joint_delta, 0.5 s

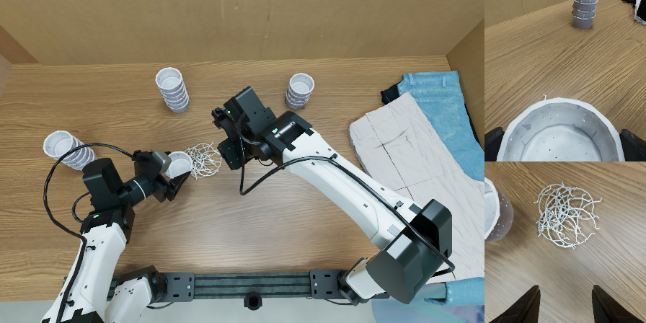R joints 40 103 87 -48 -12 4, 319 53 188, 20 44 -88, 64 -74 -22, 35. L joints 15 68 25 2 52 33, 298 191 150, 65 -65 -40, -70 -71 3, 77. Camera 75 32 801, 33 -2 -94, -2 -100 1

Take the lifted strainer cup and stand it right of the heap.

R505511491508494509501 L325513432655438416483
